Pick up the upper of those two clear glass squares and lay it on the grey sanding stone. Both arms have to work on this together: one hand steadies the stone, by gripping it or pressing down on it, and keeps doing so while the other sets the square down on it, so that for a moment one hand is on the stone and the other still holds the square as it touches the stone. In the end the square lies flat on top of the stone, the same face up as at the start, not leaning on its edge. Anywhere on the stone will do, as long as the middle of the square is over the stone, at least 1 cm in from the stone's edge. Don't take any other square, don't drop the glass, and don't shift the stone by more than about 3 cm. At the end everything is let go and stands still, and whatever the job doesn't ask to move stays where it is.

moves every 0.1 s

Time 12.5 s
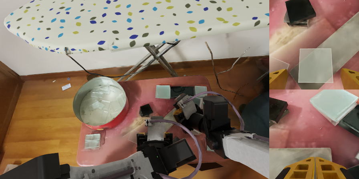C558 R525648311452566557578502563000 L501645289499576565600503498067

R528461471502500499500 L487462467501500498500
R531461470504500499500 L485470463501499497500
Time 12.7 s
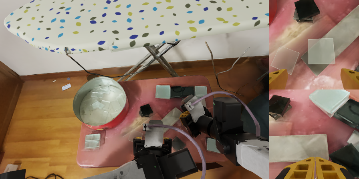C558 R531643306453568557579503561000 L498640283499576565600505496067

R522472472504498500500 L485482468501497496500
R515479478505497500500 L488489477502496495500
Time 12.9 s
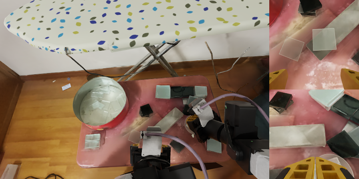C558 R534640301454568557579503561000 L497637277500576565600504495067

R508485488506497500500 L490495488502496496500
R504489493505497500500 L490498495501496498500
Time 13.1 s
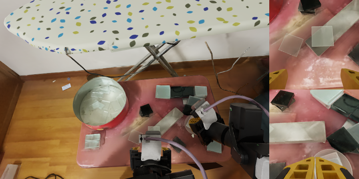C558 R535639299453568557579503562000 L497636275501575566600501497067

R502490497505498500500 L490500499
R502490497504499500500 L491500499
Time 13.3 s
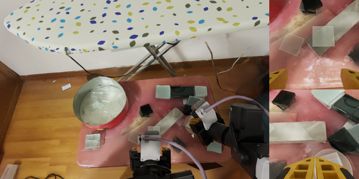C558 R535639299453568557578502563000 L497636275501575566600500498067

R502490498504499501500 L492500499
R502490498504499501500 L492500499
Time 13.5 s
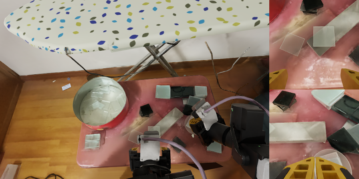C558 R536638299453567557578501563000 L496635275501575566600500499067

R501492498503500500500 L493501499
R500496499 L494502500
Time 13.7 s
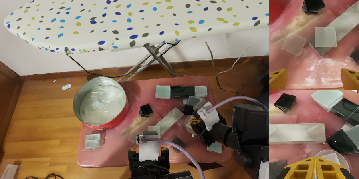C558 R536637299452566559578500563000 L495635275501575566600500499067

L496501500
L498501500
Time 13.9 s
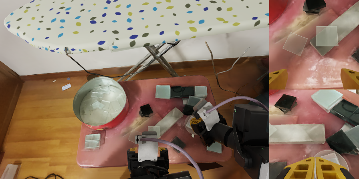C558 R536636299452565559578500563000 L495636275500575566600500499067

hold
hold
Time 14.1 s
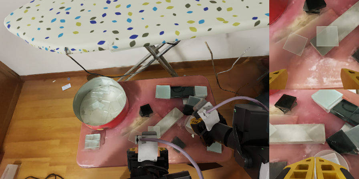C558 R536636299452565559578500563000 L495636275500575566600501499067

hold
hold
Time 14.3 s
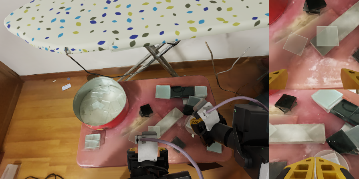C558 R536636299452565559578500563000 L495636275500575566600501499067

hold
hold
